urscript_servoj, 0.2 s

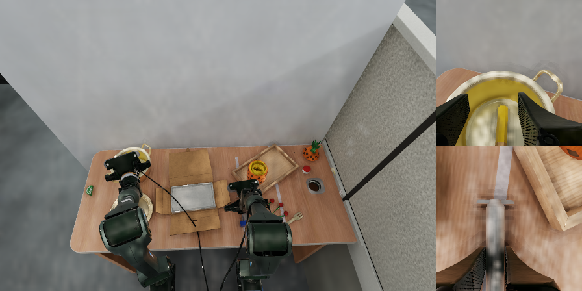R joints -2 87 -30 1 26 -10, 240 -151 13, 20 3 -98, 15 -99 0, 16. L joints 19 94 -39 0 -23 -1, 398 308 132, 83 32 -46, 37 -93 0, 49. Camera -122 -37 1001, 56 -2 -83, -3 -100 0
servoj([-0.0361, 1.5256, -0.5151, 0.0152, 0.4552, -0.1832]) # right
rq_move(213) # right
servoj([0.3383, 1.6466, -0.6740, -0.0037, -0.3959, -0.0190]) # left
rq_move(130) # left

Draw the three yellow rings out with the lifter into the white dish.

servoj([-0.0485, 1.4382, -0.6220, 0.0811, 0.6508, -0.2113]) # right
rq_move(251) # right
servoj([0.2927, 1.5776, -0.5994, -0.0485, -0.4123, -0.1192]) # left
rq_move(57) # left
